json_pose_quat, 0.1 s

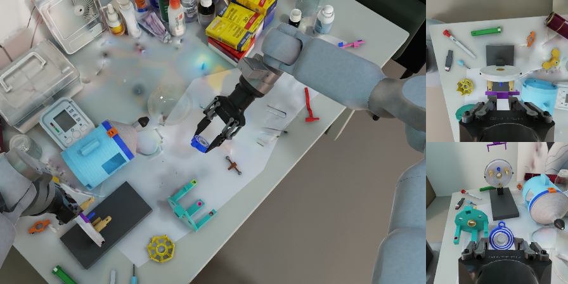R 490 -210 125, -6 81 -58, 99 0 -11, 46. L 487 102 246, 2 -17 -98, 99 12 0, 22. Camera 126 24 1280, 28 -21 -94, -59 -81 0
{"right": {"position": [0.490, -0.210, 0.125], "rotation": [0.357, -0.645, -0.610, -0.290], "gripper": 0.046}, "left": {"position": [0.487, 0.102, 0.246], "rotation": [0.066, 0.660, 0.746, -0.057], "gripper": 0.022}}

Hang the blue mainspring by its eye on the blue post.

{"right": {"position": [0.490, -0.150, 0.128], "rotation": [0.393, -0.614, -0.607, -0.317], "gripper": 0.000}, "left": {"rotation": [0.066, 0.661, 0.745, -0.058], "gripper": 0.000}}
